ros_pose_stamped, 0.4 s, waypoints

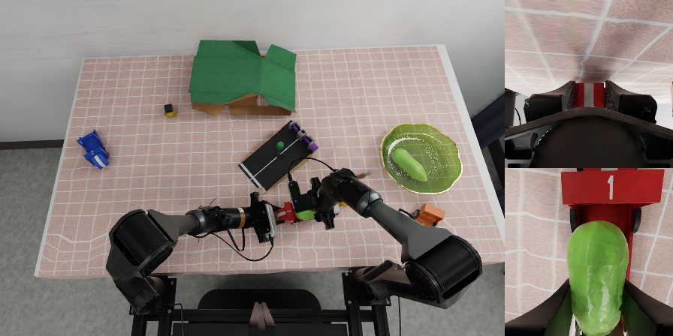R 199 -175 50, -3 5 -100, 98 18 -2, 40. L 190 -67 28, 12 -81 -57, 99 14 0, 32. Camera -6 1 915, 37 0 -93, -4 -100 -2
right_pose: {position: {x: 0.1989, y: -0.1746, z: 0.0497}, orientation: {x: -0.639, y: -0.768, z: -0.009, w: 0.026}}
right_gripper: {position: 0.0397}
left_pose: {position: {x: 0.1903, y: -0.0666, z: 0.0283}, orientation: {x: 0.580, y: 0.669, z: -0.305, w: 0.351}}
left_gripper: {position: 0.0319}

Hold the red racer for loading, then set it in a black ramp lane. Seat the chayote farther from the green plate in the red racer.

right_pose: {position: {x: 0.2088, y: -0.1782, z: 0.0407}, orientation: {x: -0.644, y: -0.762, z: 0.046, w: -0.058}}
right_gripper: {position: 0.0000}
left_pose: {position: {x: 0.1913, y: -0.0635, z: 0.0263}, orientation: {x: 0.578, y: 0.674, z: -0.299, w: 0.349}}
left_gripper: {position: 0.0000}
